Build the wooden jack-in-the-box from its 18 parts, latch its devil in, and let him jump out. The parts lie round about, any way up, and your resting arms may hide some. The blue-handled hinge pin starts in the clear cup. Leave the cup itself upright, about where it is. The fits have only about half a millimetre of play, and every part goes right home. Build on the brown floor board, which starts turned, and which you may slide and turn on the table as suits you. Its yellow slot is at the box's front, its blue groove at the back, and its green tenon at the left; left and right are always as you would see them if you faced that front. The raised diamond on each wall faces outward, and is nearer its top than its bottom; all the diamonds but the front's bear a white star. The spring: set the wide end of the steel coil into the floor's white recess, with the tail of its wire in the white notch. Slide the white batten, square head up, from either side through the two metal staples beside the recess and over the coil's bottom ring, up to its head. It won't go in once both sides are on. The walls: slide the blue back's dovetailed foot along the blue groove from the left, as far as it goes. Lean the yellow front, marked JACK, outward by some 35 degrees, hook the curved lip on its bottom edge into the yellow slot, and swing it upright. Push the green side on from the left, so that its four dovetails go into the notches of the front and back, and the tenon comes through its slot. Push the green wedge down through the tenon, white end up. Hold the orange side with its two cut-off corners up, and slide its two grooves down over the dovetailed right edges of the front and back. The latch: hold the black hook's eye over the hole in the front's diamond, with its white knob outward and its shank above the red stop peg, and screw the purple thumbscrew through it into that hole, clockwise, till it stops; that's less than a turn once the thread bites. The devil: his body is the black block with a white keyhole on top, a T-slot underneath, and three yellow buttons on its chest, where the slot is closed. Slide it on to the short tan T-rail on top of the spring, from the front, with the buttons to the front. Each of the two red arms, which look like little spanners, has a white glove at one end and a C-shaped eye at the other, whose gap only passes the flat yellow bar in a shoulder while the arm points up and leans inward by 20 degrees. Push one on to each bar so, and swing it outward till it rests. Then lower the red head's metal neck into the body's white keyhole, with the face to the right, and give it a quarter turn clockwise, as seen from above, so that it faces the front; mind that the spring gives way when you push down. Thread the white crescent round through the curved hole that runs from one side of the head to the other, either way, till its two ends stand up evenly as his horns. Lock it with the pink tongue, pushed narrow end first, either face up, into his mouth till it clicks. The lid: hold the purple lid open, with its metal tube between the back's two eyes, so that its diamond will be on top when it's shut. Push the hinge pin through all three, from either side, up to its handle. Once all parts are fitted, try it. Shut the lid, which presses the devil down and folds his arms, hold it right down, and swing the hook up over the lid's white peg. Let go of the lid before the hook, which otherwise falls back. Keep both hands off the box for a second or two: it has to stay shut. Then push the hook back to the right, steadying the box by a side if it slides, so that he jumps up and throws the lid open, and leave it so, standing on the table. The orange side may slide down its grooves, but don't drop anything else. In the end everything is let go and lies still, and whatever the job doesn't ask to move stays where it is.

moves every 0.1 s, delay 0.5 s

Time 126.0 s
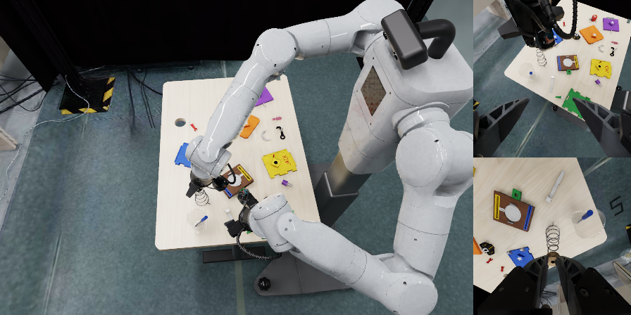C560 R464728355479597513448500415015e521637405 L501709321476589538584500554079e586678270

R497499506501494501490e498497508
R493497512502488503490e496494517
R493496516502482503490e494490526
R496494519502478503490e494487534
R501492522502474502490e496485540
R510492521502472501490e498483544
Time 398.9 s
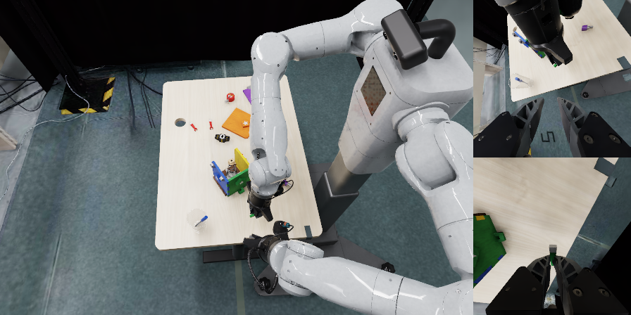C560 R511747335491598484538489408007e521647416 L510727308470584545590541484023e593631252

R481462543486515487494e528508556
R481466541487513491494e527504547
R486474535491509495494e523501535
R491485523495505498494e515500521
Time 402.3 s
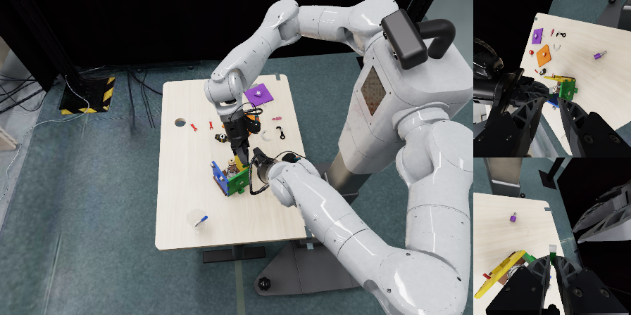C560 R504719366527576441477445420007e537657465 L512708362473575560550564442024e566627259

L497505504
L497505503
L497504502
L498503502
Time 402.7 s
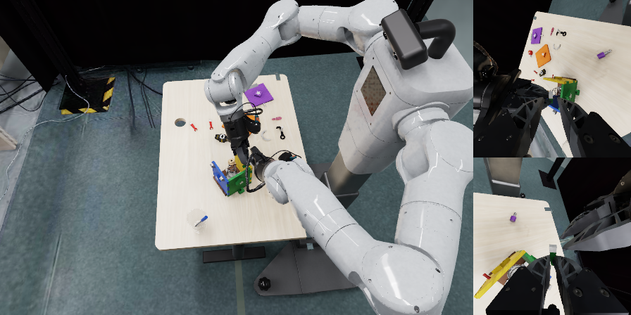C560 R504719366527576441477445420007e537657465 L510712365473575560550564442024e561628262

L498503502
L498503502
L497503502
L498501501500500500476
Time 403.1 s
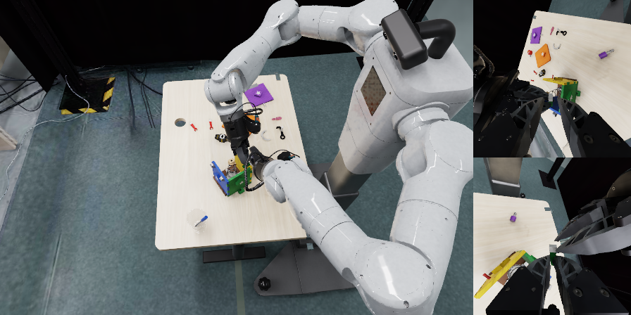C560 R504719366527576441477445420007e537657465 L510714367473575560550564442024e559629263

L498500500500500500476
L499500499500500500489
L499500499500500500493
L499500499500500500493
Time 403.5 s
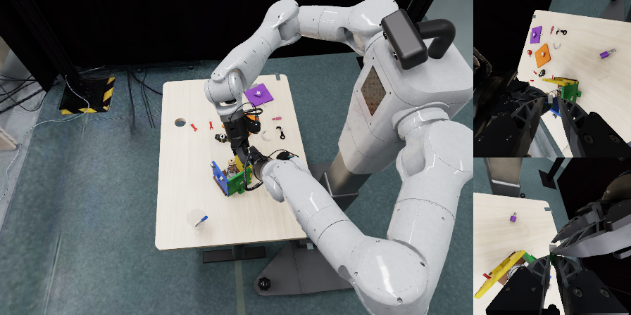C560 R504719366527576441477445420007e537657465 L509715368473575560550564442024e558630264

L499500499500499500493
hold
hold
hold
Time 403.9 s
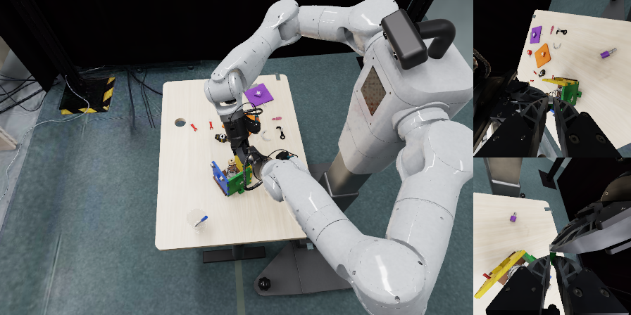C560 R504719366527576441477445420007e537657465 L509715368473575560550564442007e557630264

hold
R501500500500500500514
R501500500500500500510
R500500500500500500507
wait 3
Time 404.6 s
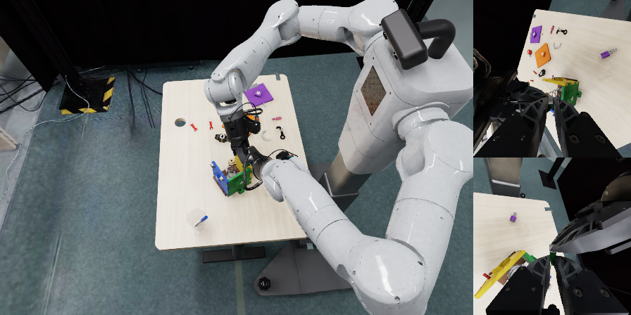C560 R504719366527576441477445419008e537657465 L509715368473575560550564442007e557630264

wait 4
R499497502 L500504494501499499494
R498495504 L500509488502497498494
R496490508 L499517478503493496494
R495486511 L499522472504491495494
R495488509 L500518477503492496494
R496490510500502501540 L501515482505491494494
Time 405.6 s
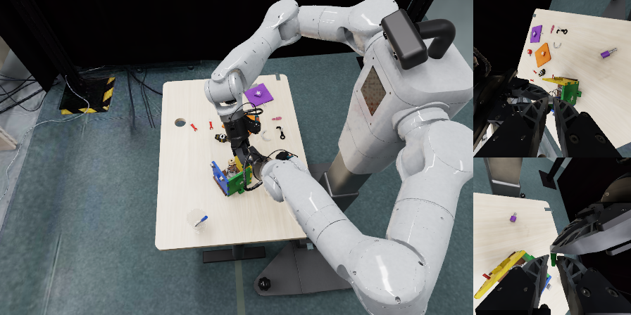C560 R504718366527576441477446419017e537657465 L509716367473575560550564442007e558630264

R498490514501503501540 L500513483508488492493
R504495520503508502530 L498511486508486491493
R510501523505512503511 L499506494508486491493
R519505527505514502500 L499502498508487492493
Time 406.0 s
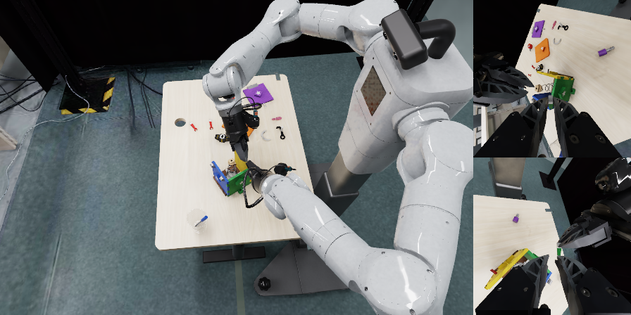C560 R503715369527576441477446419017e538655467 L508721359471573561558564450007e563633261

R522505529504515503500 L499501498508488493493
R518504522503510502500 L499501499506492495493
R518505521503511502500 L499501499506491494493
R518508524503516503500 L498501499509488492493
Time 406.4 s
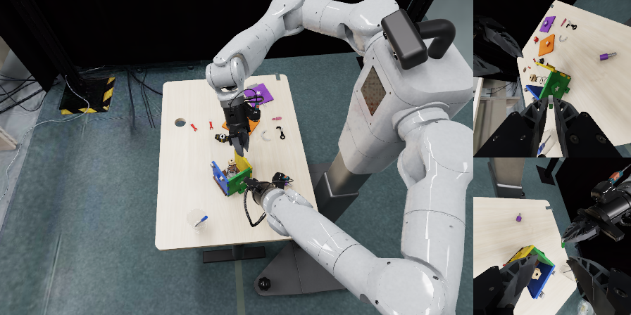C560 R503712375520578441471448420058e542652473 L508725354468570564573561469007e568636258

R518515521503517503500 L498502498510487491493
R514520514503517503500 L499502498510487491493
R510523506501517503500 L498501498510488491493
R507525503500517503500 L499501498510488490493
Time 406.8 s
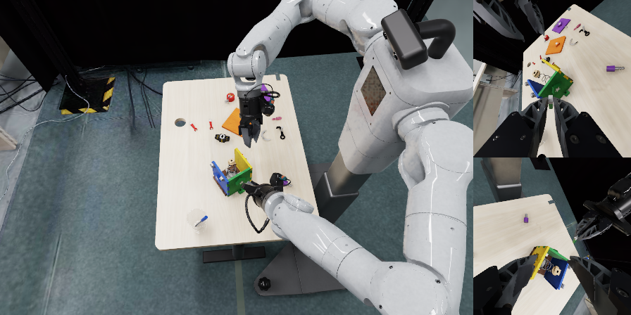C560 R510714385506582443458450424060e554648483 L507726353465566566582556487007e570637257

R507527502499517503500 L498501498510488490493
R507527501498517503500 L499502498511488490493
R507527501498517503500 L498503498511489491493
R507527500497516503500 L498504499510489491493
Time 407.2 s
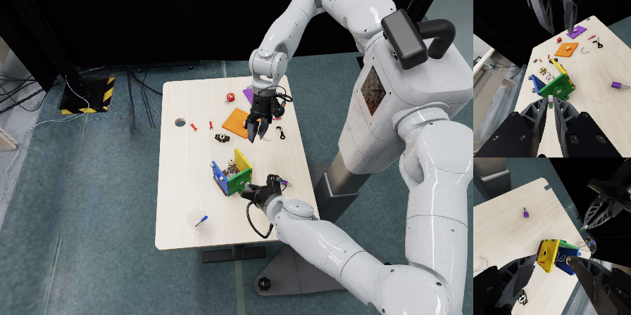C560 R513720392486584447443449435060e565645489 L506726353461562568589545511007e572639257

R508527499495516503500 L498514503509490491493
R507528501495516504500 L498524508509492492493
R508525500495513503500 L499533512506495494493
R508523500496511502500 L499536513504496495493
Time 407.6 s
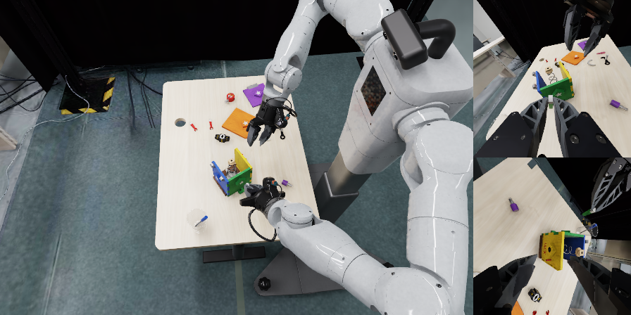C560 R513729393466581452432444453060e567648489 L505726352457556571590528532007e573641257

R506520501496511502500 L499535513504497496493
R506519500495510502500 L499535512503497496493
R505517500496508502500 L499532511502497497493
R503514501497507502500 L499526510502498498493
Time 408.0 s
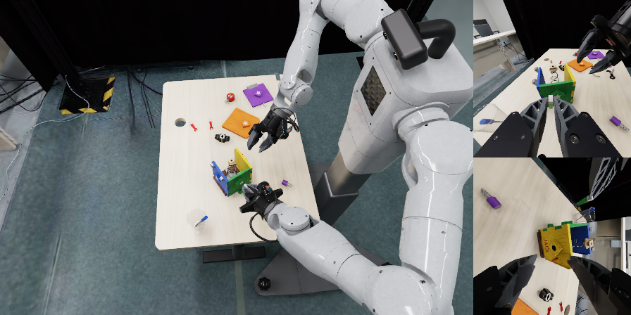C560 R513738393449574456428435474060e568655488 L504732354454552572587512547007e570646259

R502509500497505501500 L500520507502499498493
R502508500498504501500 L500516506502499498493
R501506500498504501500 L500513506
R502506500498503501500 L500511505501499499493
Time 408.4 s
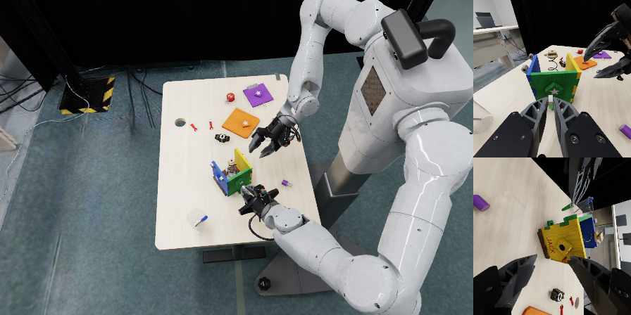C560 R514745393439568460429431490060e570662485 L503745359453550572585505552007e563654265

R501503500 L500507503
R501502500 L499503504
L497500506
L497500506
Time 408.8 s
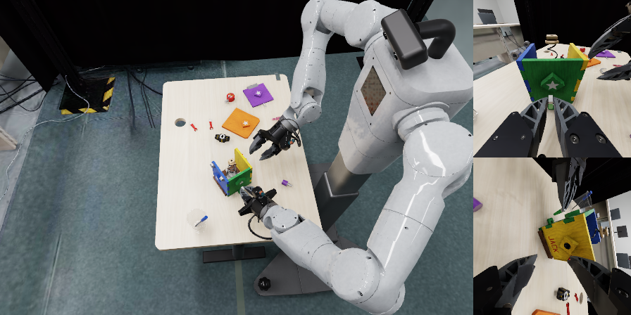C560 R514749393435565462430428497060e571666484 L502753362453550573584501554007e560660269

L497500505
L498500505
L498500506
L498501505
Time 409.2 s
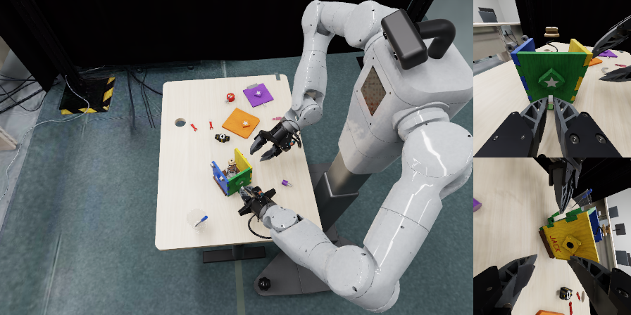C560 R514750394433564462431428499060e572667483 L502755363452549573584500555007e559662271

L499501503
hold
hold
hold
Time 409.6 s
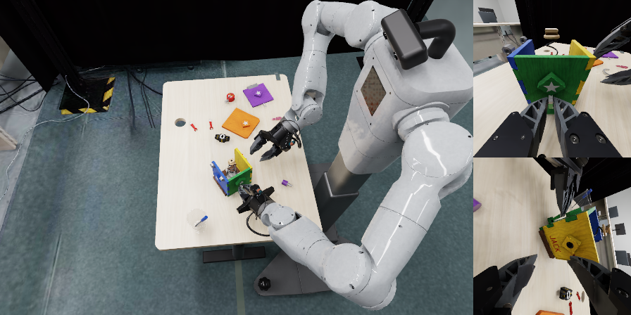C560 R514750394433564462431428499060e572667483 L501755365452549573584500555007e558662272

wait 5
L499500500504500494493
L498501499507501489493
L495500497508500488493
L495500496507500488493
L496501497504500493493
L497502498
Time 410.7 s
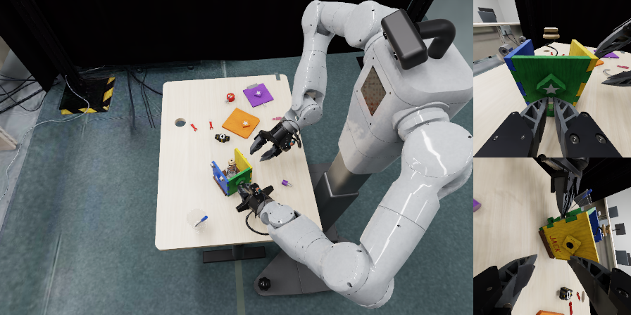C560 R514750394433564462431428500060e572667483 L501755366453550573584498555007e557663273

L499502499
L499501499
L499501499
L500502500
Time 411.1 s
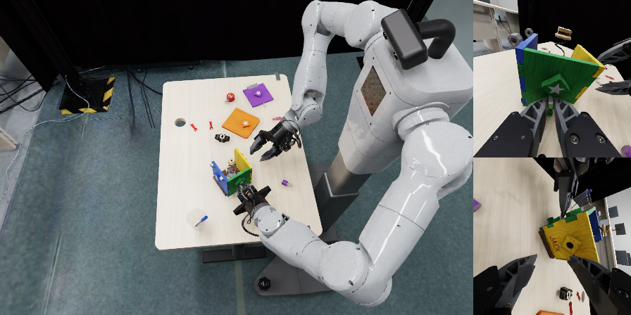C560 R514750393433564462431428500060e572667483 L500756366463549579582478553007e557663274

L500501499
L499501499
L499501498
L498501498
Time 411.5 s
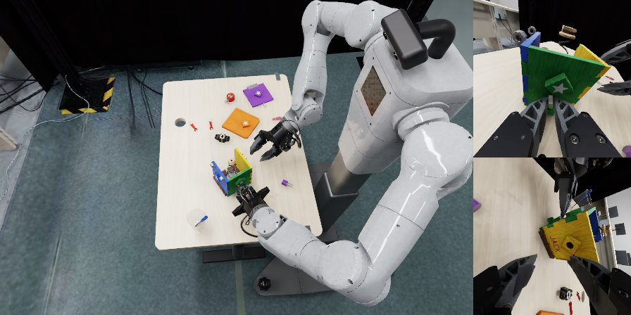C560 R514750393433564462431428500060e572667483 L499756365463549579582477553007e556663274

L499501498499500501493
L499501498498500502493
L500501499497499505493
L502501499495500507493
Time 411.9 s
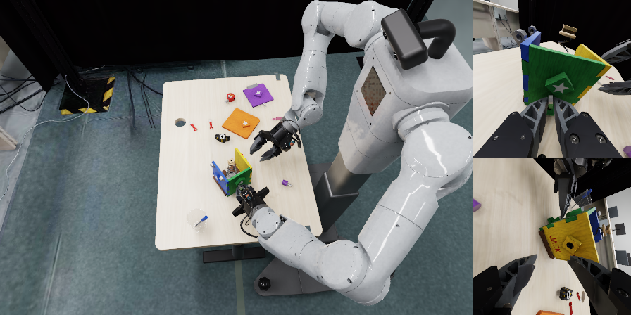C560 R514750393433564462431428500060e572667483 L499757365463549579582477553007e556664274

L504501500495500507493
L504500501495500508493
L504500501496500507493
L504500500497500505493
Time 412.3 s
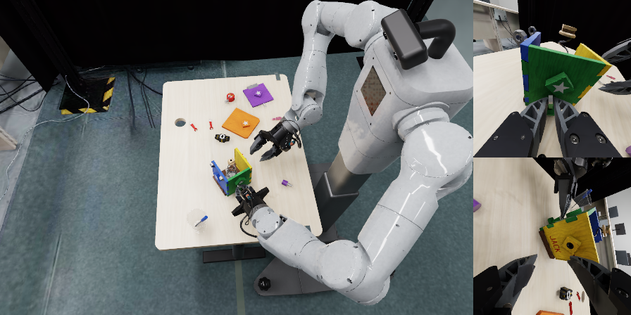C560 R514750393433564462431428500060e572667483 L499757366462549578582480553007e556664274

L503502500497500503493
L503503500
L502503500499500501493
L502503500
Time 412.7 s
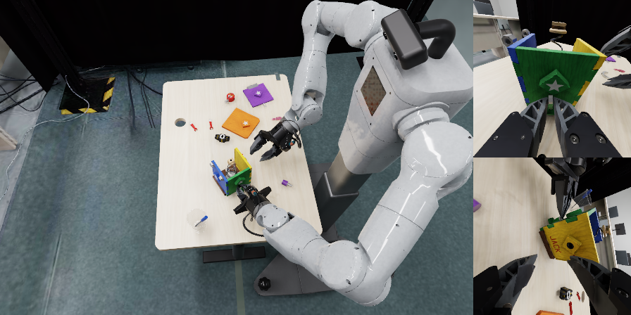C560 R514750393433564462431428500060e572667483 L499757366456550575584493554007e557664274

L502504500
L502504500
L502505500
L502505500
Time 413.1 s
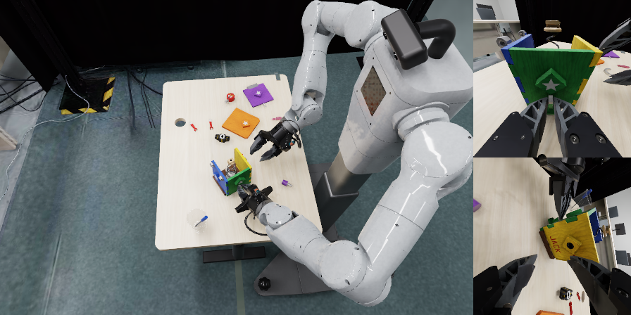C560 R514750393433564462431428500060e572667483 L500757366453550573584498555007e557664274

L503504499
L503505498
L503505498
L504506498498501499493
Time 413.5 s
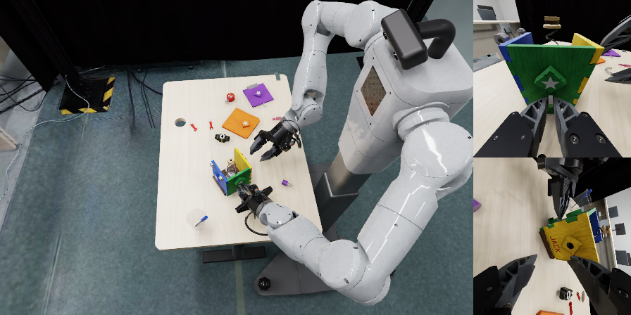C560 R514750393433564462431428500060e572667483 L500758366453550573584499555007e557664275

L504506497
L504507497
L504507497
L504506497
